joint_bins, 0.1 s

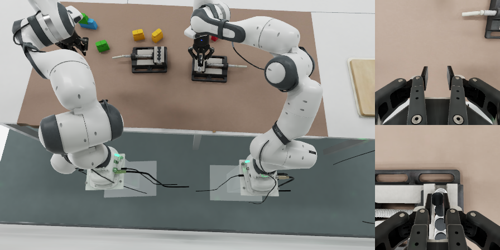R joints -9 40 49 -86 -14 93 -136, 488 -78 86, -44 -3 -90, 1 100 -4, 18. L joints 54 -35 -40 -132 -23 103 24, 417 475 244, 0 0 -100, 8 -100 0, 35. Camera -206 -27 1177, 31 0 -95, 4 -100 1

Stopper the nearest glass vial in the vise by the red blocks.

128 128 128 129 128 127 128 0 128 128 128 128 128 128 128 100
